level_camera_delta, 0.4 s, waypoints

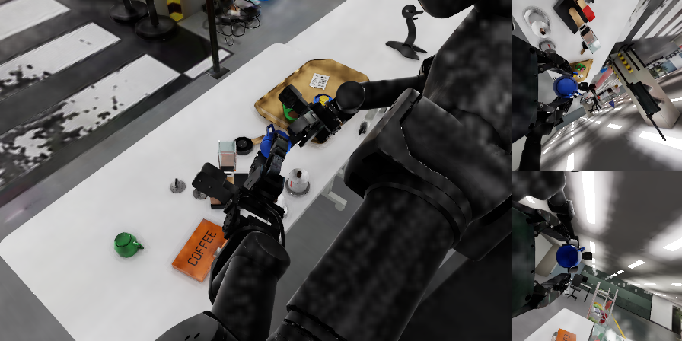R 56 617 563, -57 -38 -73, -52 85 -4, 79. L 34 600 538, 17 16 97, 51 -86 5, 60. Camera 918, 0 79 62, 100 0 0

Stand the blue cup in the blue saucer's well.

R495495493500500500460 L500500500500500500459
